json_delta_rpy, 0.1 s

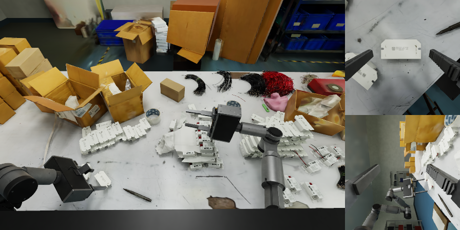R 557 -64 234, 25 97 -1, 1 -1 -100, 76. L 392 302 60, 30 -30 -90, -70 -71 0, 92. Base. Head 0 48. Camera 144 1 716, 67 0 -75, -1 -100 0

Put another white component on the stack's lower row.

{"left": {"position": {"x": -0.5, "y": -0.7, "z": -3.1}, "rotation": {"roll": 0.0, "pitch": 0.2, "yaw": 0.0}}}
